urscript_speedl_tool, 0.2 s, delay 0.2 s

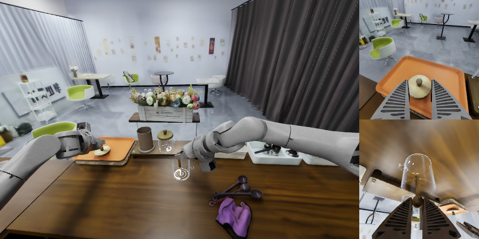R -13 484 554, -47 68 56, -77 0 -64, 26. L -463 473 646, -27 58 77, 94 0 33, 55. Base. Camera 609, -1 46 89, 100 2 0

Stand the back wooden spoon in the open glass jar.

speedl(in_tool([0.009, 0.004, 0.008, 0.00, 0.00, 0.00]), a=5) # right
rq_move(211) # right
speedl(in_tool([0.000, 0.000, 0.000, 0.00, 0.00, 0.00]), a=5) # left
rq_move(136) # left
set_base([0.000, 0.000, 0.00])
